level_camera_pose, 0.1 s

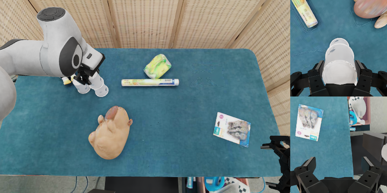R 341 463 -22, 0 100 1, -11 1 -99, 85. L -238 608 339, 0 100 0, -45 0 -90, 57. Camera 768, 0 93 37, 100 0 0
R585616245500600501489501401085 L441652335500600500455500410057

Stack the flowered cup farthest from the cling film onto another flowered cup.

L442654335500600500456500410057
